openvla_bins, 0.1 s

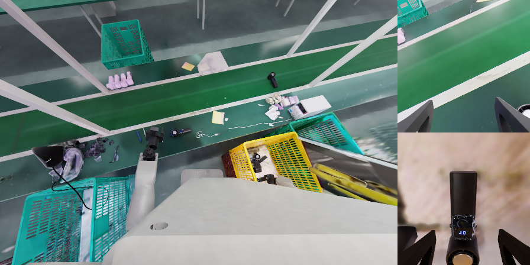R 639 453 1052, -1 34 94, 18 93 -33, 62. L -287 -27 770, -3 -75 66, 96 17 24, 61. Base. Camera 919, 1 -33 -94

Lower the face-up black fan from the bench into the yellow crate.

131 124 121 129 131 127 179 128 128 128 128 128 128 177 128 128 128
